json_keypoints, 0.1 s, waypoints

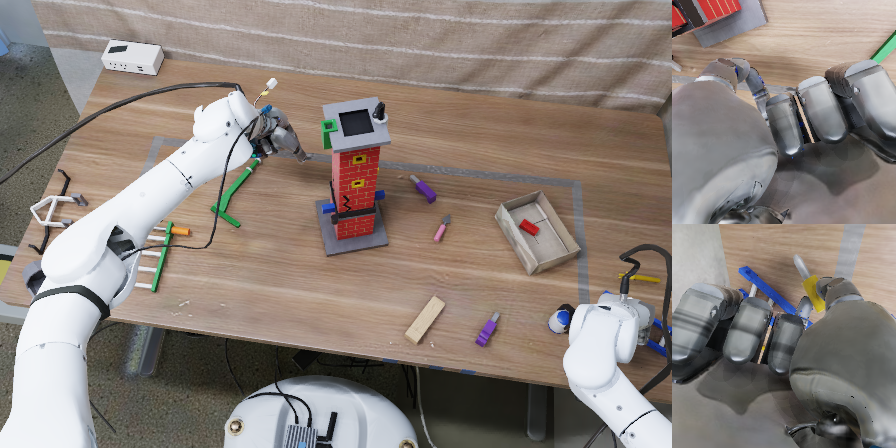R 399 -538 75, -36 -28 -89, -72 69 7, 11, tips -44 -152 230, -44 -171 231, -20 -143 135, 1 -143 131, 21 -149 124. L 693 83 156, -32 -47 -82, 71 45 -54, 0, tips -57 161 212, -58 167 214, -32 149 122, -11 151 120, 9 156 112. Camera 32 -62 1116, 47 6 -88, 12 -99 0
{"right": {"points": [441.5, -504.3, 181.9, 410.1, -548.9, 73.9, 387.6, -527.2, 76.0], "thumb": [-43.9, -152.2, 230.2], "index": [-44.0, -170.8, 230.9], "middle": [-20.0, -142.5, 134.5], "ring": [1.0, -143.4, 131.3], "little": [20.7, -148.9, 123.7]}, "left": {"points": [731.5, 139.5, 254.4, 700.1, 87.4, 150.5, 685.9, 78.3, 161.2], "thumb": [-56.6, 161.3, 212.5], "index": [-58.4, 166.9, 213.7], "middle": [-31.6, 148.8, 122.2], "ring": [-10.8, 150.9, 119.9], "little": [9.0, 156.3, 112.5]}}

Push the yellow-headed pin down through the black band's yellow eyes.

{"right": {"points": [445.0, -497.9, 214.9, 416.3, -532.4, 103.2, 401.2, -519.4, 104.8], "thumb": [-44.0, -151.9, 230.3], "index": [-44.0, -170.6, 230.8]}, "left": {"points": [731.6, 139.2, 255.0, 700.2, 87.3, 150.9, 686.0, 78.2, 161.6], "thumb": [-56.8, 160.8, 212.8], "index": [-58.2, 166.5, 213.5]}}
